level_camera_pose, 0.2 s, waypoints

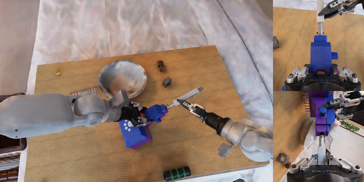R 167 731 409, -70 25 67, -46 -88 -15, 19. L 60 793 376, 70 68 23, 32 0 -95, 42. Camera 977, 0 85 53, 100 0 0
R542683352430525567454412485019 L515698344570568523532500405042

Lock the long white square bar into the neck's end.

R541683352430525567454412485004 L515698344570568523532500405028
